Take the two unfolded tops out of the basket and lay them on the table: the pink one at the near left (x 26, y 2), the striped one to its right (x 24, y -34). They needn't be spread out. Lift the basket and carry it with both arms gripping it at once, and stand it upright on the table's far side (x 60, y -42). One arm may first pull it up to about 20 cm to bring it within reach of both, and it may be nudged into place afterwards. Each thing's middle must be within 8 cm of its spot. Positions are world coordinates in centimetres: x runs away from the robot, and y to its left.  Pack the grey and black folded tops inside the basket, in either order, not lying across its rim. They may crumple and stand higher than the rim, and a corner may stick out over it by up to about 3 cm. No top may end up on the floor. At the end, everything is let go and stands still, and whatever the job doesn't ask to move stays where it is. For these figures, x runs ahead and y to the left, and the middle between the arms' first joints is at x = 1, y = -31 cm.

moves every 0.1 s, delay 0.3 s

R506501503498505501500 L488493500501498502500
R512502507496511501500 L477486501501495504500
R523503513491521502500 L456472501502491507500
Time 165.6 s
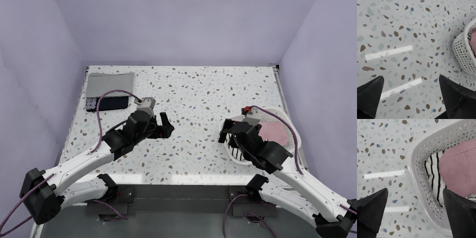C561 R553694344496559581598518492086 L483699353546553571587457476087

R529502517489528504500 L439457503505488510500
R533499520488534505500 L428445504506486512500
R534500519487535506500 L424443502506486514500
R535502517487536506500 L422450498504486516500
R536503516487537506500 L421457496502487518500
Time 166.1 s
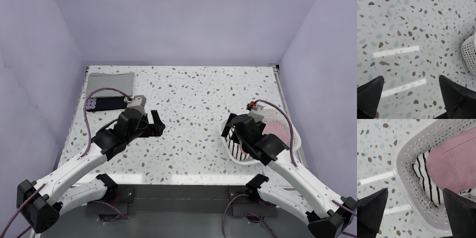C561 R561696349515568572593516466086 L468690354535554576591462485087

R535505514487537506500 L422458494501488518500
R535503514487538506500 L425455493501489517500
R534504513487537506500 L430453492501491516500
R534506511486537505500 L434454493501493515500
R528505506488532504500 L437455495501494515500
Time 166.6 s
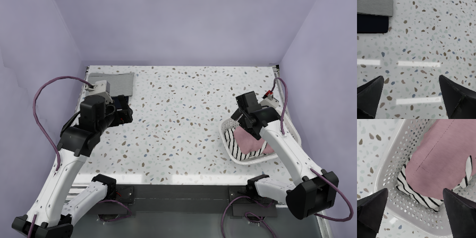C561 R575699358540580544566509425086 L436671356503553585597479509087

R523503502489527503500 L439458498500495514500
R513500496493517502500 L452463499500498512500
R507498492495510501500 L464466499501501511500
R503497491497505500500 L485477499501505507500
R502496492498503500500 L499484499502507505500
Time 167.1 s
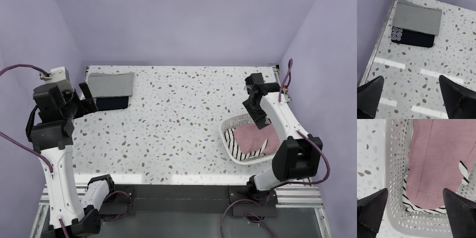C561 R586701365547587517533500406086 L406654355476550583595495530087

R502496495 L506487499503506503500
R502496495 L506489499503505502500
R502495495 L505489499503504501500
R502495495 L505489499503504501500
R502495495 L504488499503503501500
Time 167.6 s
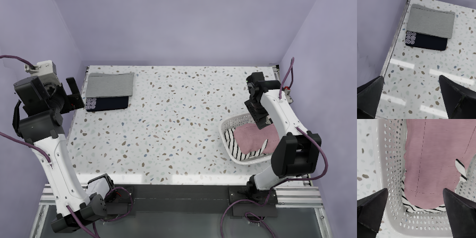C561 R586702364547587514530499405086 L401652356475550583596500529087

R502495496 L504488499503503502500
R502495496 L504488499503503502500
R502496496 L503488499503502502500
R502497497 L503488499504502501500
R502497497 L503488499504502501500
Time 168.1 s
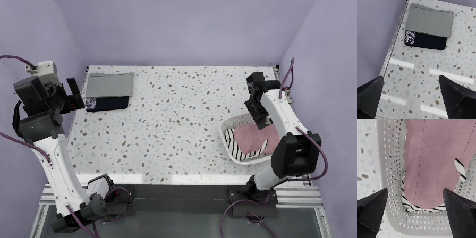C561 R586701364547587514530499405086 L401652356476551583596500528087

R502497497 L503488499504502501500
R502497497 L504488499504502501500
R502497497 L503488499504502501500
R502497498 L503488499503502502500
R502498498 L503488500503502502500
R502499499 L503489500503502502500
L502489500503502501500
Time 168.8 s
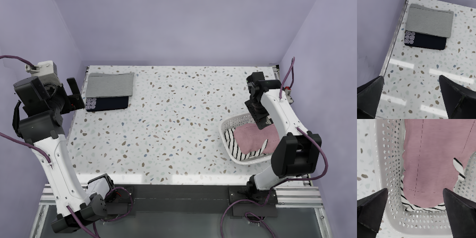C561 R586701363547587513529498404086 L401652356476550583596500528087

L502490500503502501500
L503490500503502501500
L502490500503502501500
L502490500503502502500
L502490500503502502500
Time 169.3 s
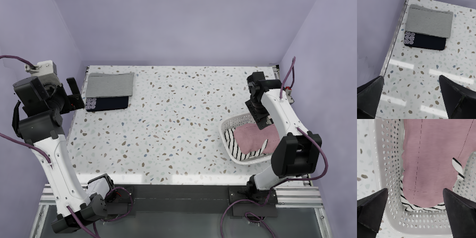C561 R586701363547587512529498404086 L401652356476550583596500528087

L502490500503502502500
R506509500500502500500 L502490500503502501500
R512520500500503500500 L502490500503501501500
R518533501500505500500 L502490500503501501500
R519543502500505500500 L502490500503501501500
R514546506502503500500 L502490500503501502500
R509548509 L502490500503501501500
R503548510 L502490500503501501500
R500545510502498500500 L501490499503501501500
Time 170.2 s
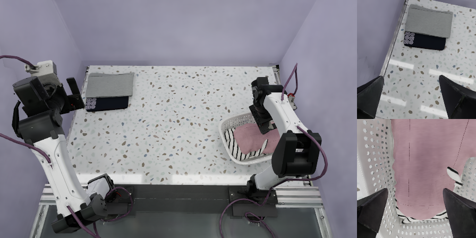C561 R593711361548588506520496402086 L401652356476550583596500527087

R499534511503498500500 L502490500503501501500
R499530511503499500500 L502490500503501501500
R498526512503499501460 L502490500503501502500
R497525512503499501460 L502490500503501501500
R496525513503499502460 L502490500503501501500
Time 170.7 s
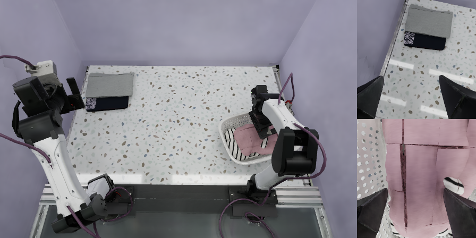C561 R594719360549587506521495402086 L401652356476550583596500527087

R494528512503499504460 L502490499503501502500
R494529513503500504460 L502490500503501501500
R493529513503500504460 L502490500503501501500
R493527513503500504460 L502490500502501501500
R493527513503500504460 L502490500503501502500
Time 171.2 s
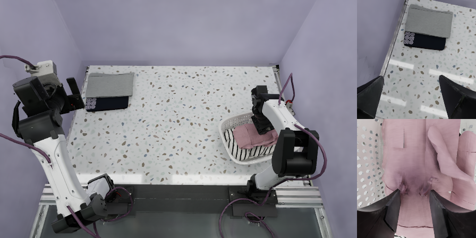C561 R595718359551586506522494403040 L401652356476550583596500527087

R493527513503500504460 L502490500503501501500
R493516513503496504490 L501491500
R493506514503492503490 L501491500
R492492514504486503490 L502491500502501501500
R492479514504482503490 L502491500502501501500
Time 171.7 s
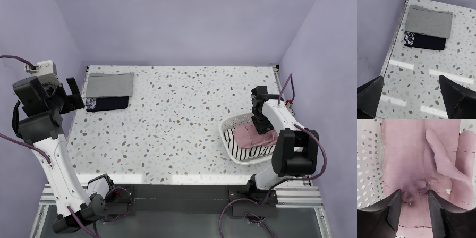C561 R595718359551586506522494403040 L401651355476550583596500527087

R489463515505477502490 L502492500
R487450514505474502463 L502494500
R484436512505471501463 L502495500
R482428509505468499464 L501495500
R479423506503465498490 L501495500
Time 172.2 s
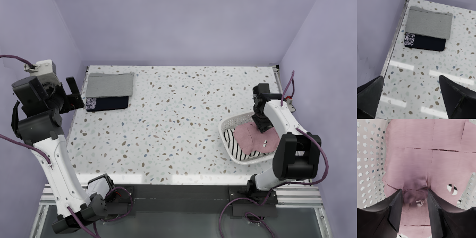C561 R594711361549586515537496407037 L401651355476549584596500527087

R476423503502462497490 L501495500
R475424502501462497490 L501495500
R476428499500462497484 L501495500
R479443495497467497500 L501495500
R481458495495471497500 L502495500
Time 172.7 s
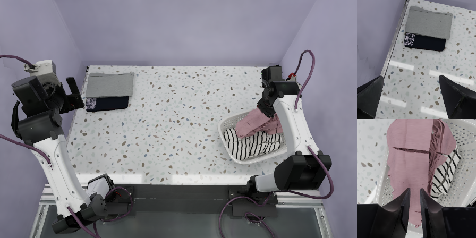C561 R589680366541582539567502426000 L401651355476549584596500527087

R485484496493479498500 L501495500
R488501498492485499500 L501495500
R491507500494490500500 L501495500
R492505503497493500500 L501495500
R492503506499494500500 L501495500
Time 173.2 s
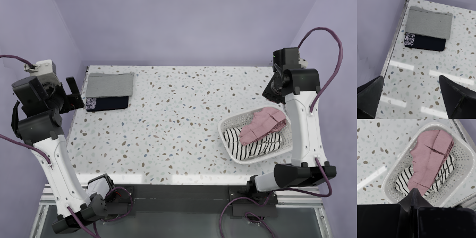C561 R585662364531582549584500446000 L401651355476549584596500527087

R492502507500495501500 L501495500
R492502507500495501500 L501497500
R492502508501495501500
R492502508501495501500
R492502508501496501500
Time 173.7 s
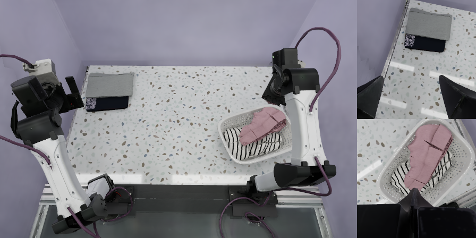C561 R585663363531583547585498448000 L401649355476548585596500527087

R493502508501496501500
R493502508501496501500
R493502508501496501500
R493502508501496501500
R493502508501496501500
R493501508501496500500
R494501508501497500500
R497501507
R499500505
R499499504
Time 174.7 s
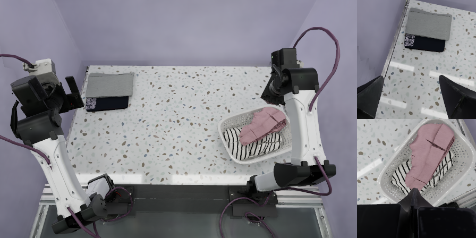C561 R584663363529583548587498450000 L402649355476548584596500527087

R499499504
R499499504
R499499504
R499499504
R499499504
R499499504
R500500503
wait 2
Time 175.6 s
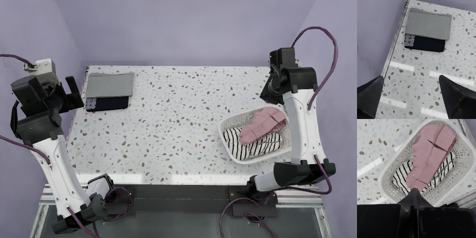C561 R583663364529583548587499451000 L402649355476548584596500527087

hold
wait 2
R503514498498504501515
R505526496497508502515
R509549493495515504540
R513559491496522506529
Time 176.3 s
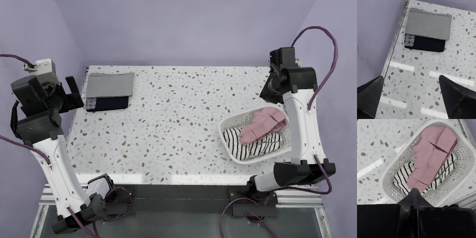C561 R583665365529583547587498451007 L402649355476548584596500527087

R517565491498527507540
R519565494499530507531
R516553498501527506538
R513542501503524504522
R508521504505517502511
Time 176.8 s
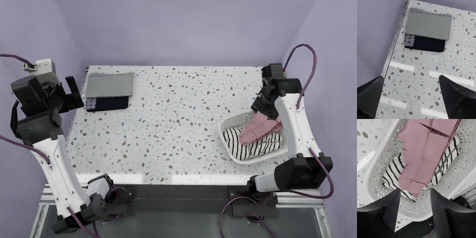C561 R587690360531590529576494436063 L402649355476548584596500527087

R506510504504511501500
R505501503503508500500
R505500501502506500500
R505500498500505500500
R506501497500505499500
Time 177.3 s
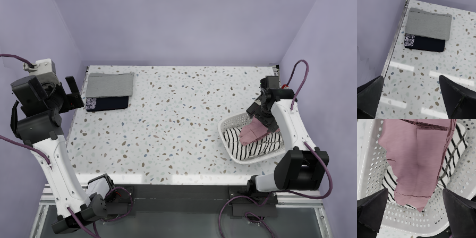C561 R589701360532591526565498424085 L402649355476548584596500527087

R505501496499504499500
R505501496499504499500
R505501496499504499500
R505501496499504499500
R505501496499504499500
R505501496499504499500
R505501496499504499500
R505501496499504499500
R505501496499503499500
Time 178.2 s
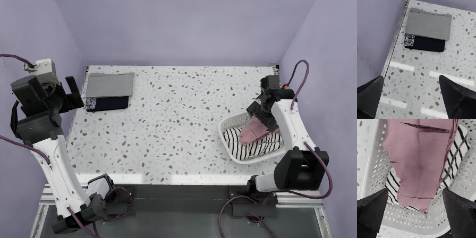C561 R589701361532591526564500423085 L402649355476548584596500527087

R504501496
R503501496
R503501496
R503500496
R503500496
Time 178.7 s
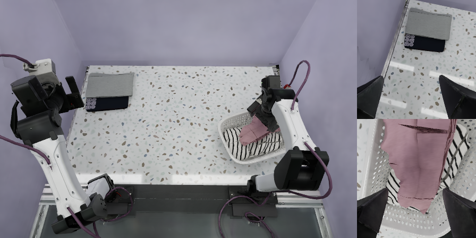C561 R589701361533591526562500421085 L402649355476548584596500527087

R503500496
R503500496
R503500496
R503500496
R502500496
R501500497
R501500497
R500499498
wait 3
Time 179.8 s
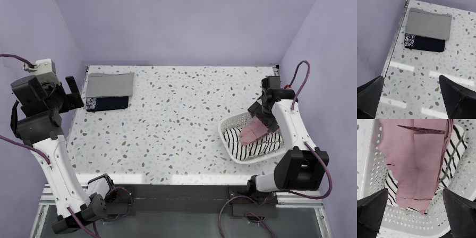C561 R590701360534591524561498421085 L402649355476548584596500527087

R496509494
R493518489
R493529489
R494530496503500500500
R499530508505499500500
R505535511
R510537511
R512540509498498500500
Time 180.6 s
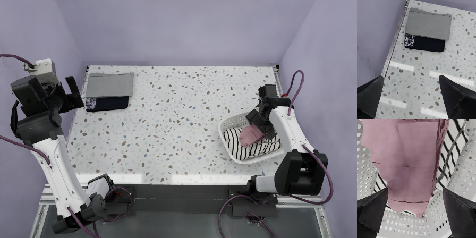C561 R589710356534591524559499420085 L402649355476548584596500527087

R509533507497497500500
R506527505496497499500
R504520502496497499460
R503519500496497499460
R503519500496497499460
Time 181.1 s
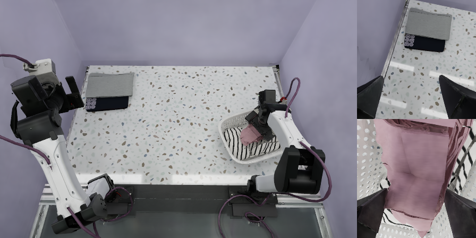C561 R591717359534590527559502419087 L402649355476548584596500527087

R503519499495497499460
R503519499495497499460
R503519498495497499460
R503519498495497499490
R503508498496494499490
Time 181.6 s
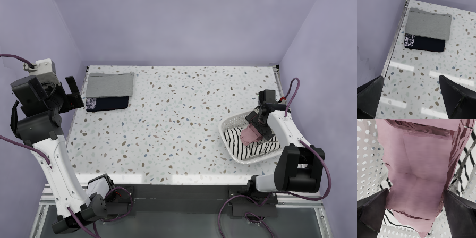C561 R591718360534590528559503419083 L402649355476548584596500527087

R503496498496491498490
R502484499497488497490
R501471499498485497490
R498458499500483497490
R495450497501481497460
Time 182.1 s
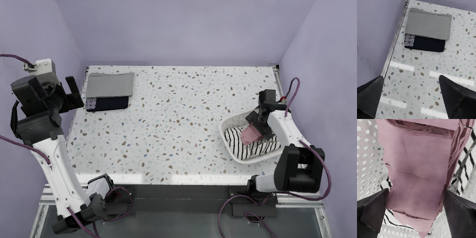C561 R592717360534590528561502421082 L402649355476548584596500527087

R491448495499478497460
R486443496500478497460
R481433499502476498468
R477428499504475498489
R474426498504473498500
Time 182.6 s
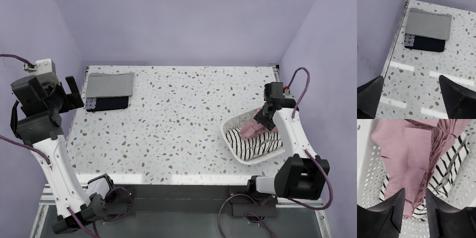C561 R592700360534587535573499431010 L402649355476548584596500527087

R473427496503473498500
R475437495501475498500
R477448495500478498500
R482474496497483500500
R486491496496488501500
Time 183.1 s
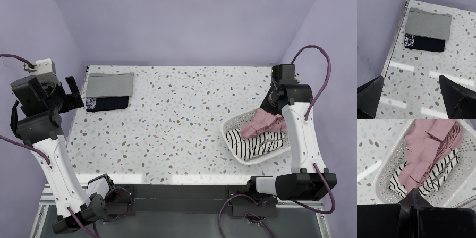C561 R586670362528581551587501451000 L402649355476548584596500527087

R489500498496491502500
R490499501498493502500
R490497504500493502500
R490496505502494502500
R490494506502494502500
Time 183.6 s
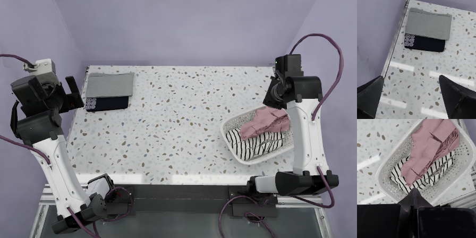C561 R584664359525583550591497460000 L402649355476548584596500527087

R490494506503494503500
R490494506503494503500
R490494506503494503500
R490494506503494502500
R490494506503495502500
R491494506503495502500
R491494506503495502500
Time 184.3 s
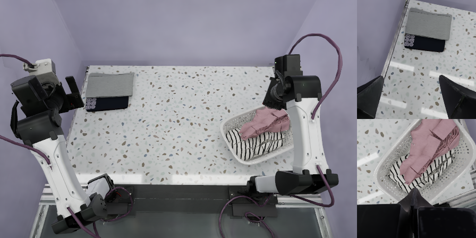C561 R584665359524583550592496461000 L402649355476548584596500527087

R491494506503495502500
R491494506503495502500
R491494506503495502500
R491494506503495502500
R493495506502496502500
R496497505502498502500
R498499504
R498500504
R499499504
R499499504
